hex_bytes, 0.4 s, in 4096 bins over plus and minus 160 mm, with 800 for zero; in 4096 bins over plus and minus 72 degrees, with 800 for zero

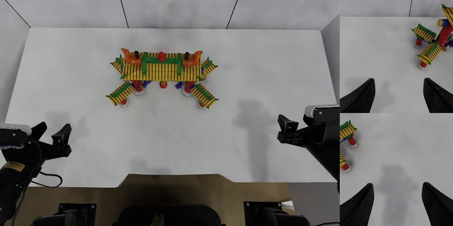R 313 522 144, -5 70 72, 100 0 6, 58. L -286 532 123, 11 60 79, 99 -7 -9, 59. Camera 750, 0 96 29, 100 0 0

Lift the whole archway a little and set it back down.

80C8097F87FB7F880568D86F7AF82A80C77581D66B
